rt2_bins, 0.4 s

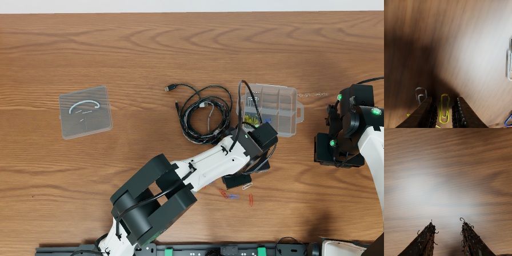R 236 -274 111, -2 0 -100, -14 -99 0, 17. L 220 -43 13, -2 2 -100, -96 -29 1, 10. Camera 41 30 897, 34 3 -94, 1 -100 -3

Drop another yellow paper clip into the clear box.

0 128 128 128 128 128 128 202 128 129 127 128 128 128 226
